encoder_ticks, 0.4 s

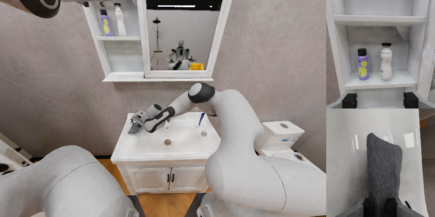R joints -8 71 43 -99 -43 176 -78, 556 219 -2, 13 62 -78, 13 77 63, 15. L joints -35 -48 31 -127 42 157 25, 461 281 745, 96 -5 -26, -5 -100 1, 55. Camera -98 25 612, 83 -3 -55, -3 -100 0
1959,2861,2538,923,1558,4048,1160,15,1649,1498,2396,608,2525,3832,2331,55

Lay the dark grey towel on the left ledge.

1977,2878,2527,946,1557,4049,1152,30,1649,1498,2396,608,2525,3832,2331,56
